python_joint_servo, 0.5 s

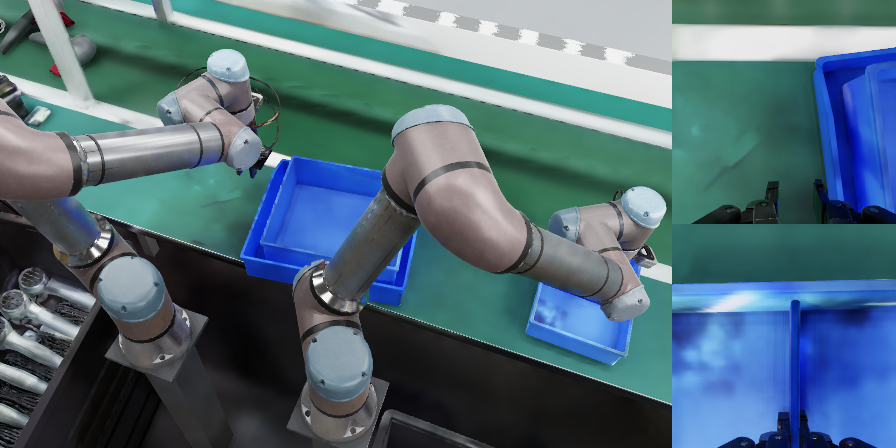R joints 32 -66 104 -128 -90 36, 418 -634 45, -1 0 -100, 100 -7 -1, 8. L joints 65 -99 127 -119 -90 -204, 399 171 140, 0 -1 -100, 0 -100 1, 29. Camera -412 -361 1215, 55 21 -80, 36 -93 0
right.servo_j([0.551, -1.146, 1.818, -2.231, -1.562, 0.632])
right.gripper.move(0.008)
left.servo_j([1.136, -1.728, 2.221, -2.070, -1.574, -3.563])
left.gripper.move(0.029)

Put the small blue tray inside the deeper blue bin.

right.servo_j([0.552, -1.287, 1.688, -1.961, -1.564, 0.633])
right.gripper.move(0.000)
left.gripper.move(0.028)
